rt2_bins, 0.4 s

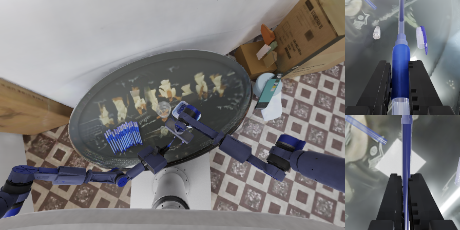R 307 -34 57, -1 0 -100, -59 -81 1, 3. L 222 31 54, 55 -70 -45, -51 -71 49, 10. Base. Head 0 76. Camera 216 0 932, 22 0 -97, 2 -100 0

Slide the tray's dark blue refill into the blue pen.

0 126 130 128 128 127 128 255 128 128 128 128 128 128 255 128 128 128 128 128
